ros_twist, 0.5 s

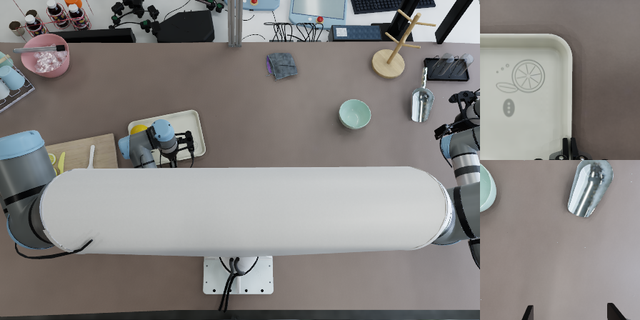R 413 -793 209, 2 5 -100, 18 -98 -4, 88. L 393 265 27, 0 0 -100, -98 -21 0, 6. Camera -187 21 1591, 35 -2 -94, -2 -100 1

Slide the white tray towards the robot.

right_twist: {linear: {x: 0.000, y: 0.000, z: 0.000}, angular: {x: 0.00, y: 0.00, z: 0.00}}
right_gripper: {position: 0.088}
left_twist: {linear: {x: -0.002, y: 0.003, z: 0.012}, angular: {x: 0.00, y: 0.00, z: 0.00}}
left_gripper: {position: 0.000}
